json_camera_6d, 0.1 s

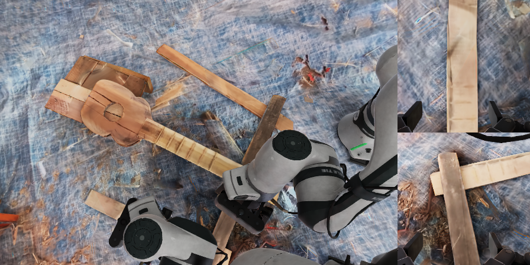R 102 221 841, -22 57 79, -80 -56 19, 89. L -110 292 861, -4 30 95, 39 -87 29, 89. Camera 1000, 0 -32 -95
{"right": {"position": [0.102, 0.221, 0.841], "rotation": [-0.553, 0.597, -0.581, -0.804, -0.564, 0.187], "gripper": 0.089}, "left": {"position": [-0.110, 0.292, 0.861], "rotation": [-0.919, -0.385, 0.084, 0.392, -0.872, 0.294], "gripper": 0.089}}

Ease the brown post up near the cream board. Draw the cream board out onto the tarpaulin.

{"right": {"position": [0.073, 0.281, 0.872], "rotation": [-0.432, 0.679, -0.593, -0.887, -0.439, 0.144], "gripper": 0.089}, "left": {"position": [-0.131, 0.290, 0.900], "rotation": [-0.922, -0.369, 0.115, 0.386, -0.873, 0.299], "gripper": 0.089}}
